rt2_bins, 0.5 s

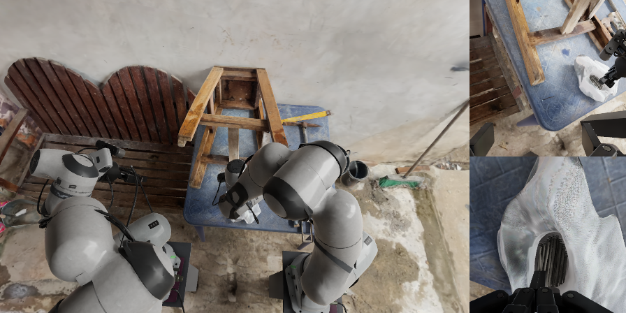R 279 3 73, -10 -3 -99, 39 -92 -1, 2. L 274 380 360, 28 -49 -83, -42 -83 35, 88. Camera -90 3 1292, 45 2 -89, 8 -100 2

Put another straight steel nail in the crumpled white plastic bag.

0 128 128 122 128 129 128 255 128 128 128 128 128 128 0
